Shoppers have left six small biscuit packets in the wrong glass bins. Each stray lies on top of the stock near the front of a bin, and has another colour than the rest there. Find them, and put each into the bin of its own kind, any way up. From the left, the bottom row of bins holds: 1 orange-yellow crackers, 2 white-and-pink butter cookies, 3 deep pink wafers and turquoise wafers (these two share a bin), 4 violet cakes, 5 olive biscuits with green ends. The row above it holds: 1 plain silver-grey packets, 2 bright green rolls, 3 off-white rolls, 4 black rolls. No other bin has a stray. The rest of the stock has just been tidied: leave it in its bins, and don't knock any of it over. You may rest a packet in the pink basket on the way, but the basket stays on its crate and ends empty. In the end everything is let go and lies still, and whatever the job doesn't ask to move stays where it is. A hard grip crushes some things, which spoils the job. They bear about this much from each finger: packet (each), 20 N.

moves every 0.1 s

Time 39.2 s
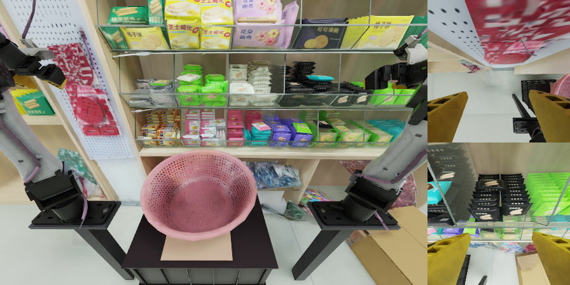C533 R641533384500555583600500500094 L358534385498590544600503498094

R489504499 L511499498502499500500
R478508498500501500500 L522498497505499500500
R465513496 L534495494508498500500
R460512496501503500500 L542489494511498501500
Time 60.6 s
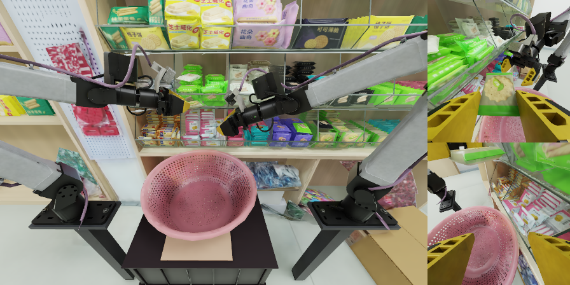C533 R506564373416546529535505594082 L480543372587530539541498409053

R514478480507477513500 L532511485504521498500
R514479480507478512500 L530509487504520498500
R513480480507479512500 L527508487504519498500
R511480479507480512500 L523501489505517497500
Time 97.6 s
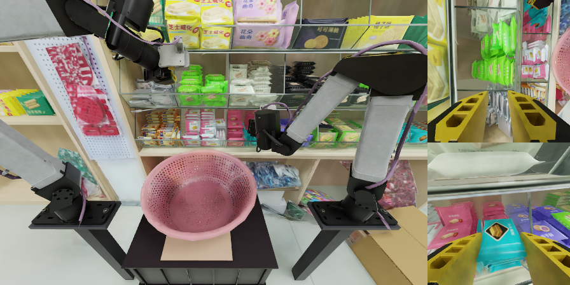C533 R554575402521512597598502478058 L467523383535549580504585447029

R501510504497499495500 L468498490499501494500
R499508501497499495500 L467502490498501494500
R499509499497499495500 L458506491497499495500
R500510499497499495500 L469501492499500495500
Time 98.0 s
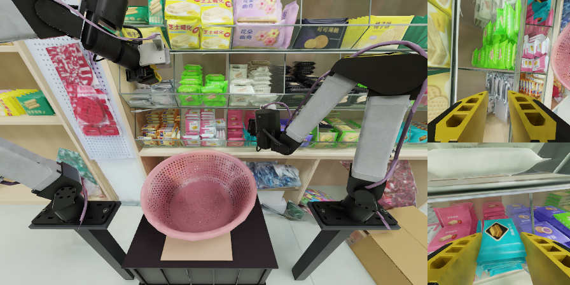C533 R554575403521512597598503479058 L456522382535548580511583446029

R500510499497500495514 L470501489499501495500
R500509499497500495510 L468505489499501495500
R501507499498500496505 L461508489498499495500
R501505499498500497500 L472505488499500496500
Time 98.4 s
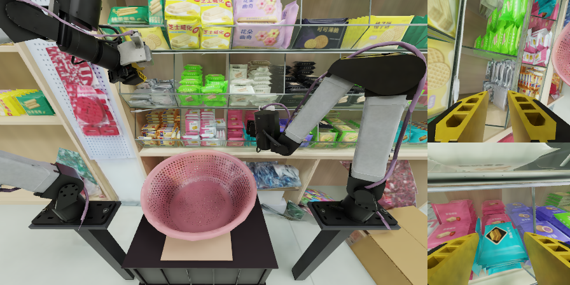C533 R554577403521512597598500479069 L443522381534547582519581445029

R501504499 L478504487500502497500
R501503499 L482507489500502497500
R501502499 L479509491499501498500
R501502499 L482506490500501498500
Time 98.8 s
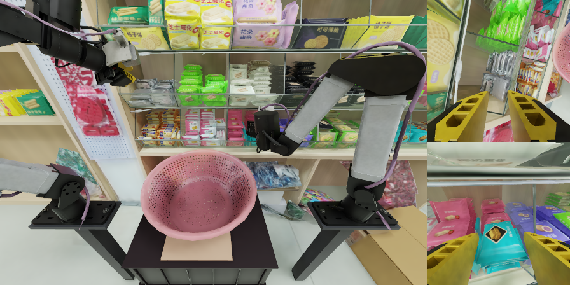C533 R554577403521513597598498479069 L436522380534545582525580445029

L490505491
L493506491500503499500
L493507492
L493507493500502500500
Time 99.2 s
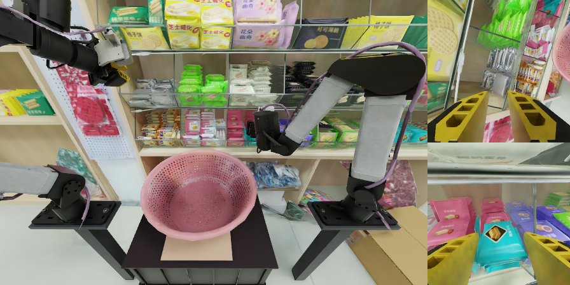C533 R554578403521513597598498479069 L432522379535545582527579445029

L493506492500501500500
L493506492
L492506492500501499500
L495506494
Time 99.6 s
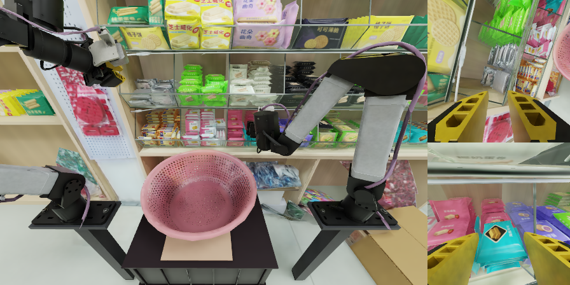C533 R554578403521513597598498479069 L429523378534544583529579446029

L499506494
L502505494501503501500
L501505495
L501505495
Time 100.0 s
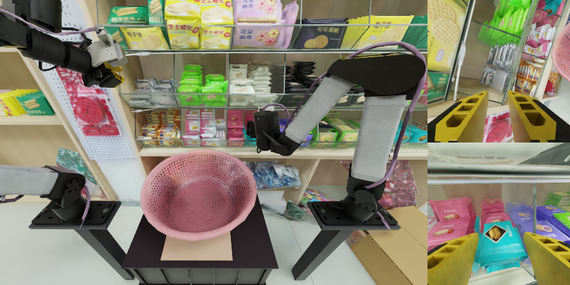C533 R554578403521513597598498479069 L429523378534545583529578445029

L501505496
L501502496
L501500498
hold
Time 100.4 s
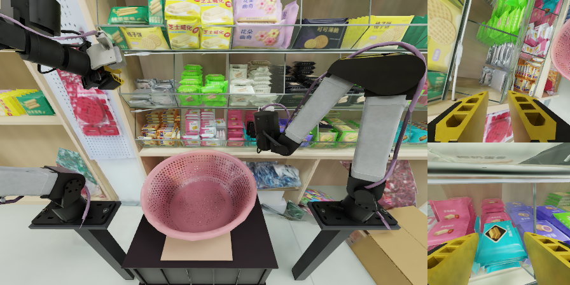C533 R554578403521513597598498479069 L429524376535544583528579446029

hold
L501498501
L501498501
hold
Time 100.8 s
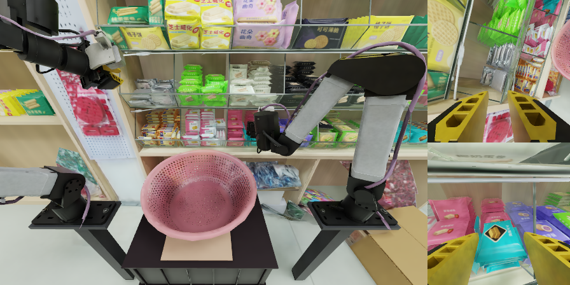C533 R554578403521513597598497479069 L429523376535543583528580446029

hold
hold
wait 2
R498496489
R495492478
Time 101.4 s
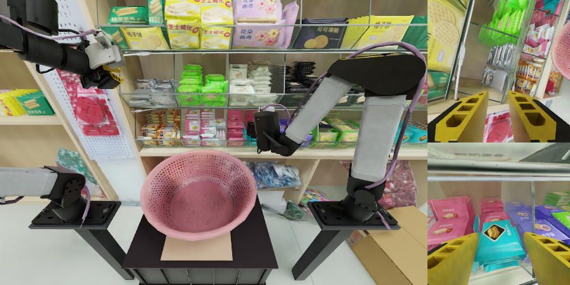C533 R554578401522514597598497479069 L429523376535543583528580447029

R502483467501498505500
R509474461501497510500
R527474471500497516493
R536481483499496519493
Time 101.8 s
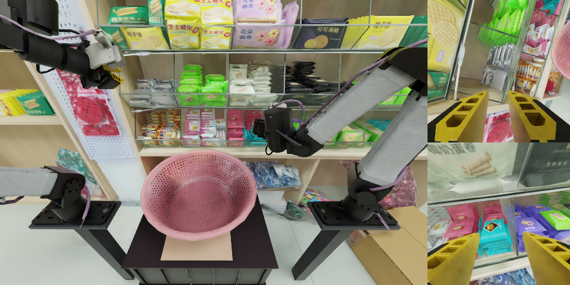C533 R558569390516513598598509482064 L429523376535543583528580447029

R527494493497496514500
R526504498495494514488
R525507499495491516488
R521507499496492514493
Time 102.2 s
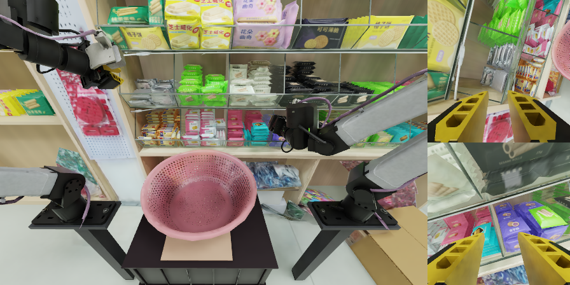C533 R571568389514517598595524482051 L429523376535543583528580447029

R522505500496492517482
R521506501495491519483
R518507500496492515491
R519507500496492517500
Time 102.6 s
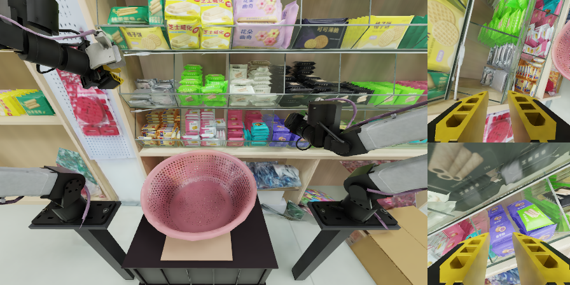C533 R582568389510520598590541483034 L429523376535543583528580447029

R518510500495491519500
R516508500495493516500
R517506498496493518500
R516507498496491520500
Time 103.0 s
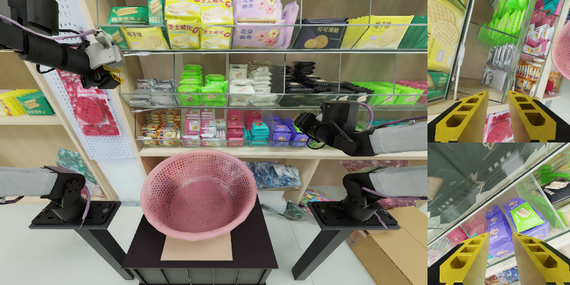C533 R592569390506523597581555481033 L429523376535543583528580447029

R514507498496493517500
R514505496497493519500
R513505494497491521500
R512504495497493517500
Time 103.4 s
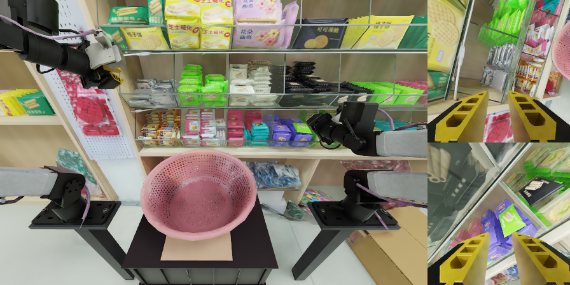C533 R604571388507526596569568477033 L429523376535543583528580447029

R513501493498494518500
R511501492498492520500
R513498493499495517500
R516494493499495518500
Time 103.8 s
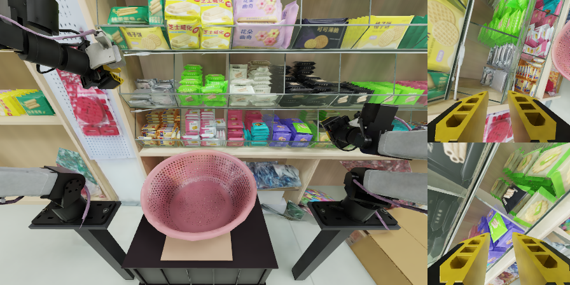C533 R613573385505531595555579471033 L429523376535543583528580447029

R514489495500494520500
R514486497501495516500
R516483502501495517500
R516482505500493519500
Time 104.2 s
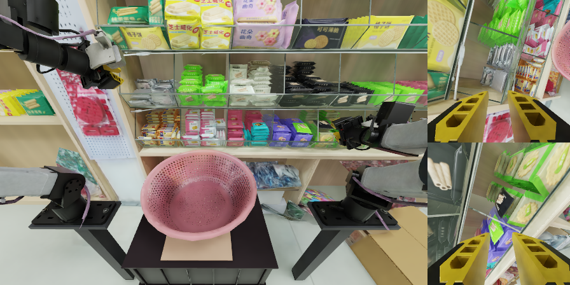C533 R621573383502534594539586468033 L429523376535543583528580447029

R524483511497494522500
R523484514497494521500
R510487514499492516500
R503491513499492513500
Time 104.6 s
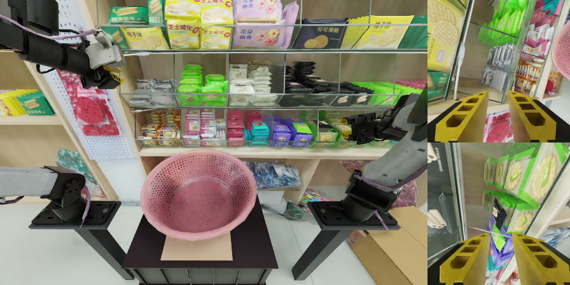C533 R630573387495541591520590461033 L429523376535543583528580447029

R502494513499493511500
R504495514498494509500
R504495512499495508500
R503493510500496506500
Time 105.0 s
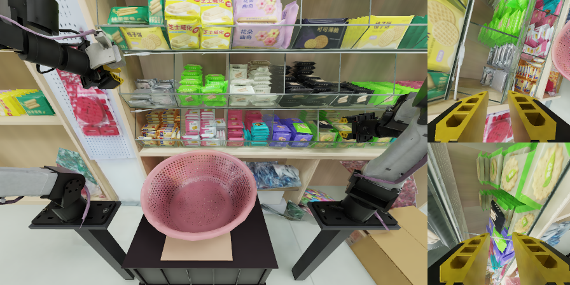C533 R632575390488544589512590457033 L429523376535543583528580447029

R502494509500496505500
R502494509500496505500
R502494509500496504500
R502495509500496504500
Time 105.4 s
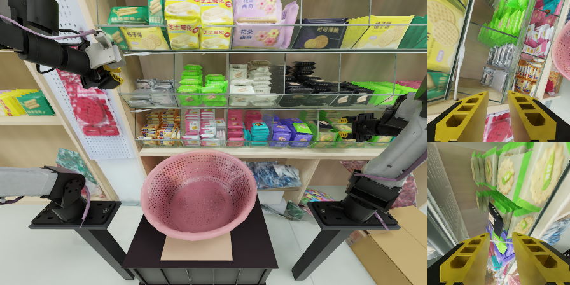C533 R633576392485547587508588454033 L429523376535543583528580447029

R500493508501496503500
R499492506502496502500
R498490505503496501500
R498489504503496501500
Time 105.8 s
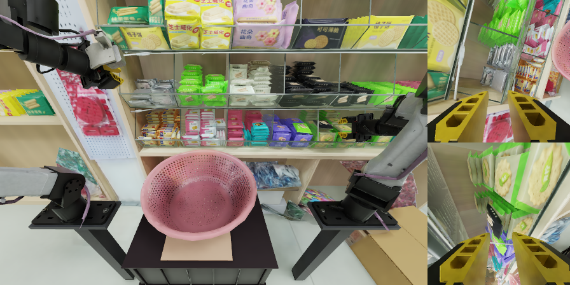C533 R634577392484548586506588453033 L429523376535543583528580447029

R498489505503496501500
R498489505503496501500
R499491504503497500500
R498496502
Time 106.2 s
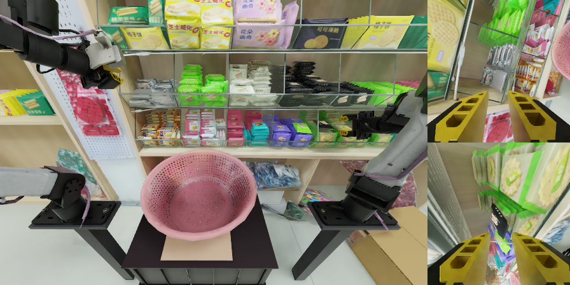C533 R633575393482546587507589455033 L429523376535543583528580447029

hold
hold
hold
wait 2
R498505505498503499500
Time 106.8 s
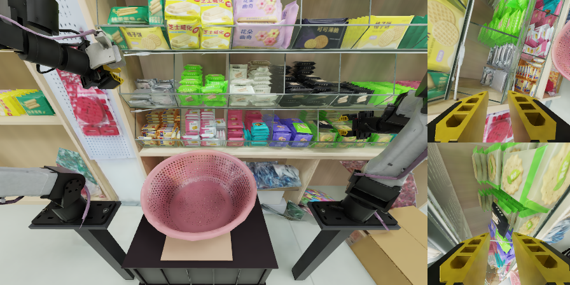C533 R633574393481545587507589455033 L429523376535543583528580447029

R494510510496507498500
R492516516494511498500
R492521519493514499500
R499518518495514500500
